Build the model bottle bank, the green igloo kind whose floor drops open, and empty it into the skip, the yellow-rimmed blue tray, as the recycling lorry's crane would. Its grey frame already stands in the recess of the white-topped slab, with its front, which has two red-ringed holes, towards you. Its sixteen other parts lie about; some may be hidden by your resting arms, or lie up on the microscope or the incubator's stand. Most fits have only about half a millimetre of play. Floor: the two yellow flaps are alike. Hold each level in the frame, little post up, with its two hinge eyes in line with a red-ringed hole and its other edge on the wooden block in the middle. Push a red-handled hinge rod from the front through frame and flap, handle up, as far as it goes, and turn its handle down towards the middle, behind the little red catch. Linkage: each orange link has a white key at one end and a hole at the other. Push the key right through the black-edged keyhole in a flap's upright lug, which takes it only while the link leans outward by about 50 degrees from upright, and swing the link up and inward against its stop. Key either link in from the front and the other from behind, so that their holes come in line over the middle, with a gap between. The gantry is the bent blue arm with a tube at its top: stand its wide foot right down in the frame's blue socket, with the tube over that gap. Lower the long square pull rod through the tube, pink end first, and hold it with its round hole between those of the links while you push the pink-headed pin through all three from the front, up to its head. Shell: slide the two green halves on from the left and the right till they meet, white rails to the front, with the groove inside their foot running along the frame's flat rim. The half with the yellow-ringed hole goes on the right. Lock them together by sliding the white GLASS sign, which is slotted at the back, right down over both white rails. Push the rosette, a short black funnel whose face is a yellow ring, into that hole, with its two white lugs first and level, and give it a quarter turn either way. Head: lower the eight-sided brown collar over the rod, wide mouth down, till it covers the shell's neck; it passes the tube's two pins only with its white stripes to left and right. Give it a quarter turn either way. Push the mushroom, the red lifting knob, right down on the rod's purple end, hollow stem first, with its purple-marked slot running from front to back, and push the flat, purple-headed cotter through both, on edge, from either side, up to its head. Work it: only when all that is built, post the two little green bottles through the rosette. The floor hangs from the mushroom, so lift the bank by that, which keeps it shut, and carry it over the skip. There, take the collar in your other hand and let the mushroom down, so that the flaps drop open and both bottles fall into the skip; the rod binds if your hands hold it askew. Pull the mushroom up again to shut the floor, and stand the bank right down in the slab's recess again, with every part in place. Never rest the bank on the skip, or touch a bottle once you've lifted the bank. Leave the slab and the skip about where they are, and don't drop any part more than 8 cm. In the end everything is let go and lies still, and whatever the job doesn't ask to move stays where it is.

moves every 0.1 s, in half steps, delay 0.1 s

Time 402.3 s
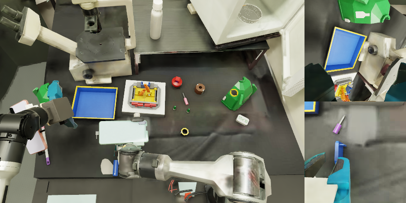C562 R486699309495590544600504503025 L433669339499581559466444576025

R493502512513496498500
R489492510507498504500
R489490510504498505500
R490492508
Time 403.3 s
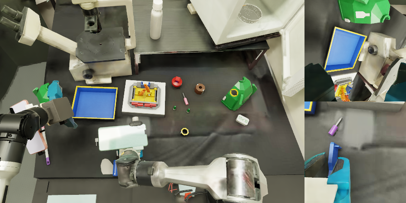C562 R488701310497587549600500506025 L433669339499581559466444576025

R488492504
R488492504
R488492504
R488492504
R488492504
R489494503
R492494502
R493494500
R496496500
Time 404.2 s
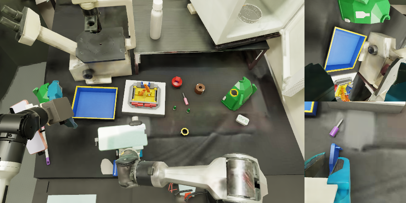C562 R487701311497586550600500506025 L433669339499581559466444576025

R496496500
R496496500
R497496501
R497496501
R497496501
R497496501
R497496501
R496506502501500498494
R497516505499502497494
R497522505
R495522504499502497500
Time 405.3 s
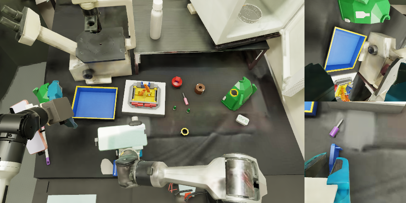C562 R487702311497586550600500506020 L433669339499581559466444576025

R497520505
R498520508
R499522509
R503520507
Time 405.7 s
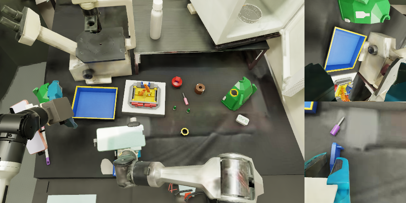C562 R486704311497586550600500506020 L433669339499581559466444576025

R506518506
R506516506
R506514506
R506512506
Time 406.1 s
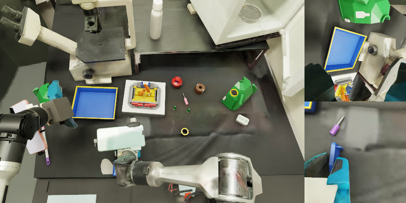C562 R485706311496586550600501506020 L433669339499581559466444576025

R506510506
R505508503
R505508503
R505508503
R505508503
R505508503
R505508503
R503504502
